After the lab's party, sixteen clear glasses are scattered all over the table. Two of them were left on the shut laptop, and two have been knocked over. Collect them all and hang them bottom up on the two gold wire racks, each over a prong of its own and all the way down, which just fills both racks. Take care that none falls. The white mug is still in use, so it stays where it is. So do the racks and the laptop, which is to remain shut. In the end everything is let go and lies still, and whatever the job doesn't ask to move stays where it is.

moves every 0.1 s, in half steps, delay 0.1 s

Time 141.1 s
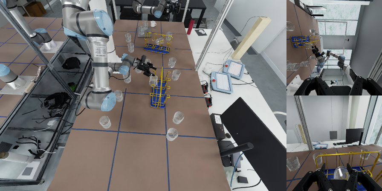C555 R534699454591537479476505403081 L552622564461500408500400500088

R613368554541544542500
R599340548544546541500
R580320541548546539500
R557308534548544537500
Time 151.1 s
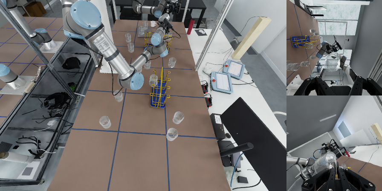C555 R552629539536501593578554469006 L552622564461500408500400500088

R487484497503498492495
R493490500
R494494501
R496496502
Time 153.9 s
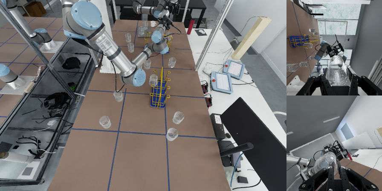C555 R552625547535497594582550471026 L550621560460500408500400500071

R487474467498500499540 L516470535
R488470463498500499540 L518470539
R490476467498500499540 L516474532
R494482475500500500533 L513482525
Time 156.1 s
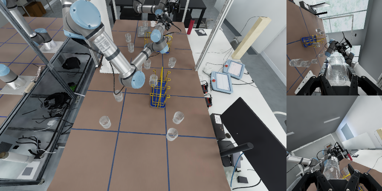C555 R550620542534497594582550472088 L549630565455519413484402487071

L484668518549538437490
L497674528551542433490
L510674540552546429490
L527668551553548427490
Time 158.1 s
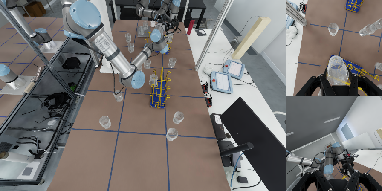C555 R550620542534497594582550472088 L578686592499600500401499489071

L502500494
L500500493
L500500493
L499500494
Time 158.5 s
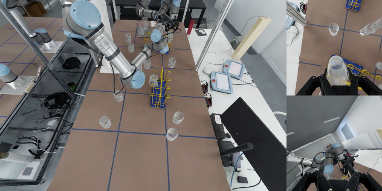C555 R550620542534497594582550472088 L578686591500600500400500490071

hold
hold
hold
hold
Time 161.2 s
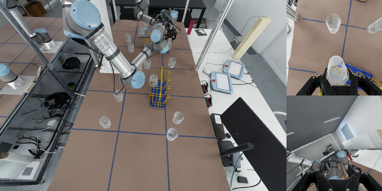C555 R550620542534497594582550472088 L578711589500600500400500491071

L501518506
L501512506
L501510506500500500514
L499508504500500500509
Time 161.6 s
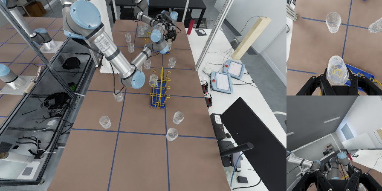C555 R550620542534497594582550472088 L578713589500600500400500491071

L498494506500500500509
L498482506502500501509
L498470506502500501509
L501460506
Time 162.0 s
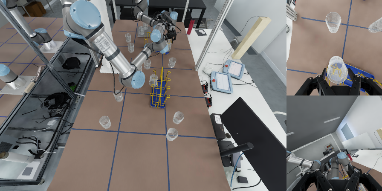C555 R550620542534497594582550472088 L578713589500600500400500491082

L502452504
L502448501
L502458501
L502470501
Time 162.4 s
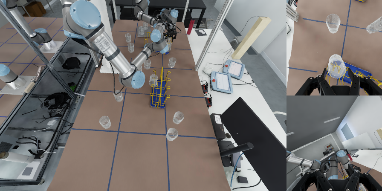C555 R550620542534497594582550472088 L578708590500600501400500491079

L502482501
L502490501
L502494501
hold
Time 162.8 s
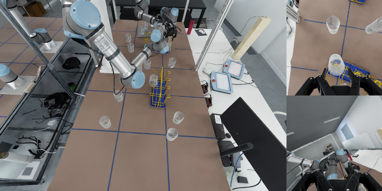C555 R550620542534497594582550472088 L578705590500600501400500491079

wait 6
L499504502
hold
hold
L499500504500498500500
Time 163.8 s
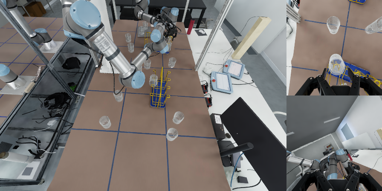C555 R550620542534497594582550472088 L578705590500600500400500491079

L501494516498490499500
L501482531497478498500
L503468552494464498500
L505452572492450497500
L502440590492436497500
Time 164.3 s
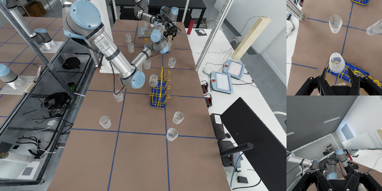C555 R550620542534497594582550472088 L578704592500600500401500485079

L498428604490424497500
L494420616490414497500
L488412624487408497500
L481408627486404499500
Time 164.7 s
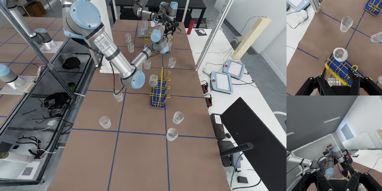C555 R550620542534497594582550472088 L578697603502600497409501459079

L475406627484402498500
L469406622483402499500
L464408616483406499500
L461412606483410499500
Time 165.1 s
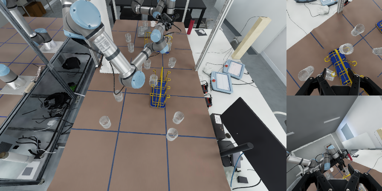C555 R550620542534497594582550472088 L576687617505600492432498427079

L460420595484418501500
L464430580486430502500
L467442566489442501500
L476458547492458501500
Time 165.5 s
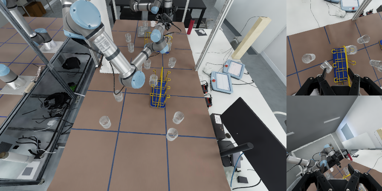C555 R550620542534497594582550472088 L571676631509599488465491407079

L484472531494472501500
L491482518496484499500
L494490511497492500500
L498494506
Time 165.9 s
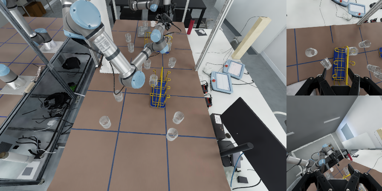C555 R550620542534497594582550472088 L569672635510599486479489403079

L498494503
L499496502
hold
hold
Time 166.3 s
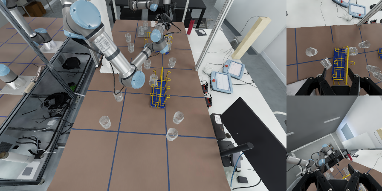C555 R550620542534497594582550472088 L568671636511598486480488403079

L502506501
L506524505500494500500
L513550513497486500500
L517584521496476502500
L520618530495468504500
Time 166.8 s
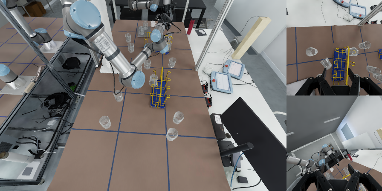C555 R550620542534497594582550472088 L569673637511598485482488402079

L518646539492460504500
L512670550490454503500
L502686560489448504500
L492694567486446505500
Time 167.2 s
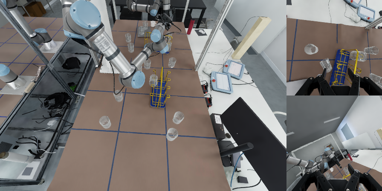C555 R550620542534497594582550472088 L571689641512598484498484401079

L480692573486444505500
L467684576485446506500
L460670575485450506500
L456650570486454505500
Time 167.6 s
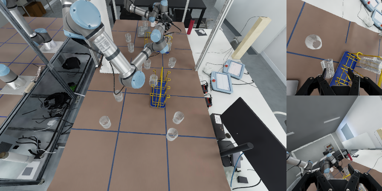C555 R550620542534497594582550472088 L570711649514597482521479404079

L457622560489462504500
L466590544492472504500
L475560529495482504500
L485536516496490502500
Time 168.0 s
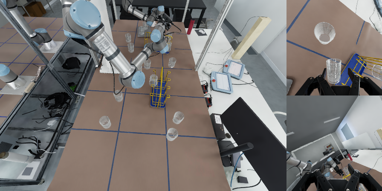C555 R550620542534497594582550472088 L566725656516597479535475410079

L491520508
L495512504
L497508500
L497506500
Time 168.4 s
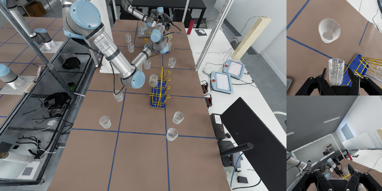C555 R550620542534497594582550472088 L564729658516596479540474412079

L498504499
hold
hold
hold
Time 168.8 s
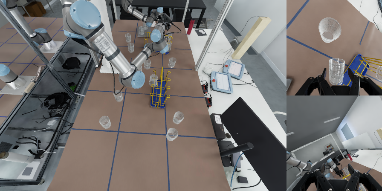C555 R550620542534497594582550472088 L564730658516596478540474412079

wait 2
L502510497500502500509
L503522492500504500509
L506534489500504500509
L507540485500506500509
L505534486
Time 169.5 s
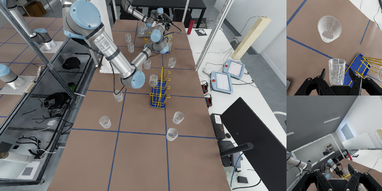C555 R550620542534497594582550472088 L564732658515596478539474412087

L505534486
L505536486
L507540488
L507544488
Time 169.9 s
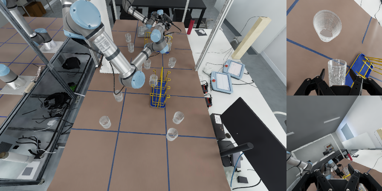C555 R550620542534497594582550472088 L564737657515596478537474411088

L508546486
L507546485
L505544486
L505540486
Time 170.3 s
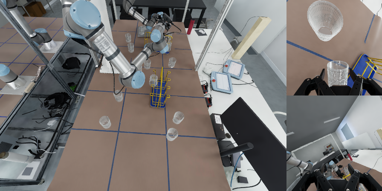C555 R550620542534497594582550472088 L565742655515596478537474411088

L504534488
L504524491
L503514492
L504506495500500500460
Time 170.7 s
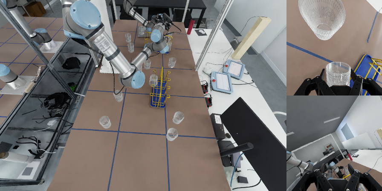C555 R550620542534497594582550472088 L565746654515596478537474411088

L502500497500500500460
L501496498500500500460
L501494498
L501482498500500500462
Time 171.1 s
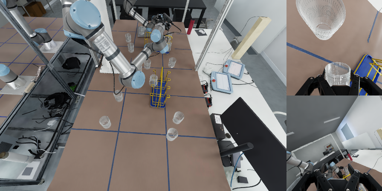C555 R550620542534497594582550472088 L566747654515597479537474411078

L501470498500500500462
L501460498500500500462
L502454501
L500450500
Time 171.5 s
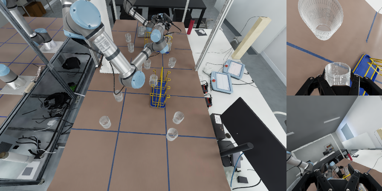C555 R550620542534497594582550472088 L566744654515597479537475411079

L500454500
L500464500
L502476501
L502484501
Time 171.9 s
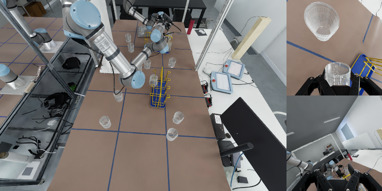C555 R550620542534497594582550472088 L565739654515597479537475411079

L502490501
L502494501
L503496500
L503496500
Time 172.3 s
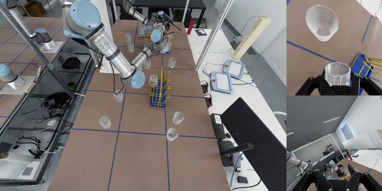C555 R550620542534497594582550472088 L566738654515597479537475411079

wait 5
L501488498
L510452497
L515402497
L518346499
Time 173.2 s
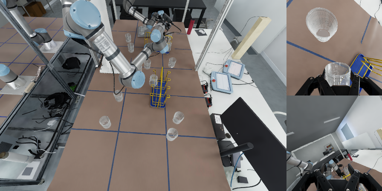C555 R550620542534497594582550472088 L566736653515597479537474411079

L514298501
L503270502
L491262506
L481282505
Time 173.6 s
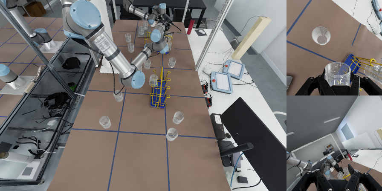C555 R550620542534497594582550472088 L569714653515597479537474411079

L476328505
L479384504
L485432503
L492466504
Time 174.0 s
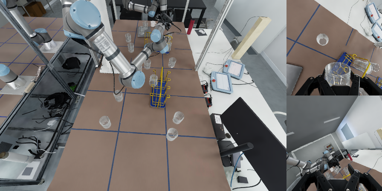C555 R550620542534497594582550472088 L567693653515597479537474411079

L495484504
L498494503
hold
hold
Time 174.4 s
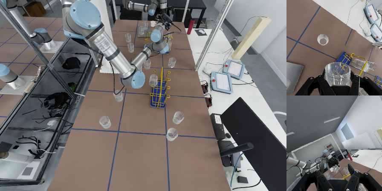C555 R550620542534497594582550472088 L566689653515597479537474411079

hold
hold
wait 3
L502504497501500498490
L507502488502500494490
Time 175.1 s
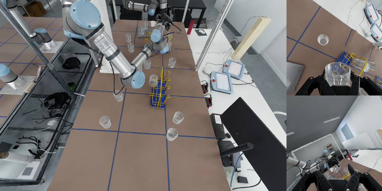C555 R550620542534497594582550472088 L566689654515597479537474411079

L516502472506500489490
L529500452506500482490
L542494429509498474490
L555488401510498465490
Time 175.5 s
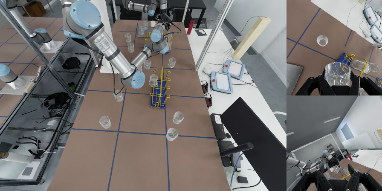C555 R550620542534497594582550472088 L568689652519596481537475410079

L563478375508496456490
L568464348503494447490
L569448324497492442490
L565428300487490435490
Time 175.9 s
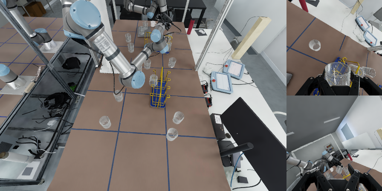C555 R550620542534497594582550472088 L575688639535593485534473410079

L556408279477488432490
L543386263466486429490
L527404314470490444490
L512388310461488445490
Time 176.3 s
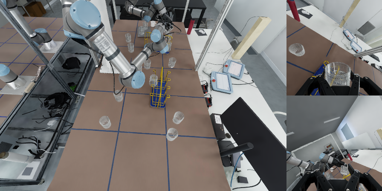C555 R550620542534497594582550472088 L582679614559578481528458414079

L495370310451486445490
L478348299440484444490
L476372341448488455490
L462360345442486458490
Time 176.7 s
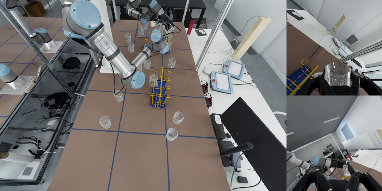C555 R550620542534497594582550472088 L583665591576558473521438425079

L450350355435486460490
L436336360425484460490
L426328370418484462490
L418330390416484465490
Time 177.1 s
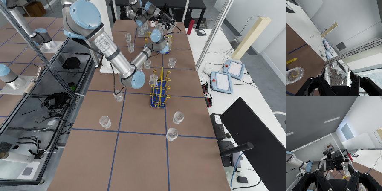C555 R550620542534497594582550472088 L579651576586539466514420441079

L417342414418484470490
L422360438423486476490
L429382458433488482490
L442406473444490487490
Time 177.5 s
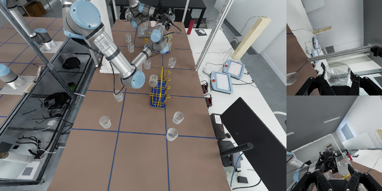C555 R550620542534497594582550472088 L568630562592512463503403476079

L457430484459492491490
L472454491474496495490
L484470495485498496490
L490482497491500498490
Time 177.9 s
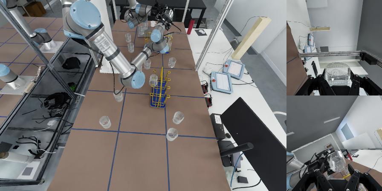C555 R550620542534497594582550472088 L563621560594501465499400494079

L494488498
L497492498
L498492499
L498494499
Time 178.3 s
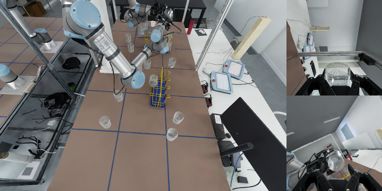C555 R550620542534497594582550472088 L562620559594500465499400497079

L498496499
hold
hold
hold
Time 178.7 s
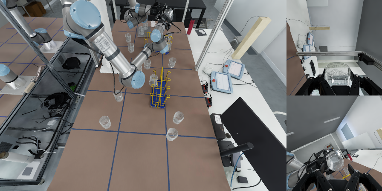C555 R550620542534497594582550472088 L562619559594500465499400497079

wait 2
R504500508 L497502490
R507500518 L494502478
R511498526 L490504467
R510496533 L489506461
R508498526 L493506470
R505498519 L496504479
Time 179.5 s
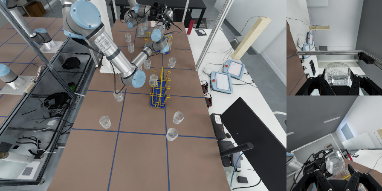C555 R551620544534497594582550471088 L561619556594500465499400498079

R503500512500500500493 L499504489
R502500507500500500493 L499502494
R501500506500500500460
R500500503500500500460
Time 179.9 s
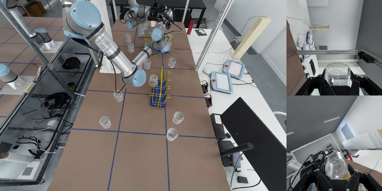C555 R551620546534497594582550472086 L560619554594500465499400498079

R499500502500500500460 L501502498502498501514
R500500500500500500460 L500502500502498501510
R497492490500500500469 L504494508500500500510
R493484482500500500469 L505486516500500500510
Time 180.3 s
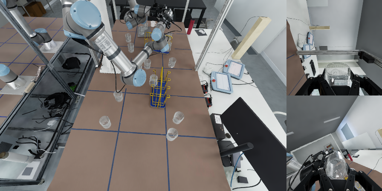C555 R551620546534497594582550472071 L561620554594500466499400497079

R489476474500500500469 L507476523500500500510
R488472466 L512470534
R489470461 L512468537
R489468461 L514466538
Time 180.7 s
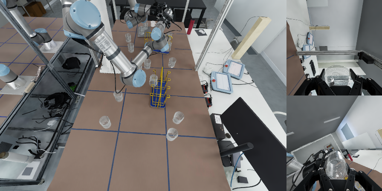C555 R550618544534497594582550472071 L561617556594500466499400497088

R489468461 L514466538
R490468464 L513468535
R492476471 L509476527
R495484481 L507484520
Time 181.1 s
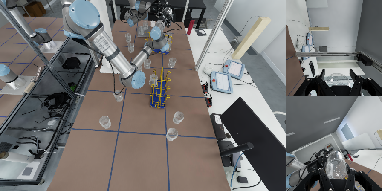C555 R549614540534497594582550472071 L563614560594500466499400497088

R498490486 L505490514
R499494492 L503494510
R500496493 L502496507
R499498494 L501498506
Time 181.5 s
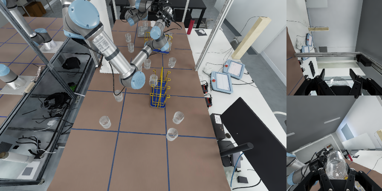C555 R549613539534497594582550471071 L563612561594500466499400497088

R499498494 L502498504
R500498497
hold
hold
